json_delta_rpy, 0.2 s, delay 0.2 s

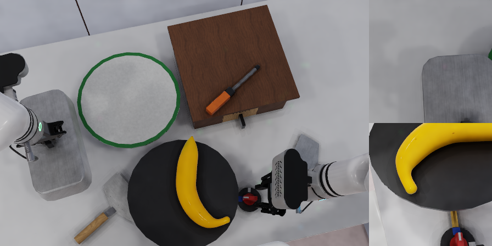R 233 -170 72, 14 42 -90, 95 -31 0, 32. L 427 214 187, 20 1 -98, 5 -100 0, 12. Camera 109 27 1024, 32 -8 -94, -25 -97 0

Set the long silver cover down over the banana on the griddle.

{"right": {"grip": 0.52}, "left": {"position": {"x": -15.6, "y": -21.4, "z": 10.6}, "rotation": {"roll": 0.1, "pitch": 0.0, "yaw": 0.3}, "grip": 0.00}}
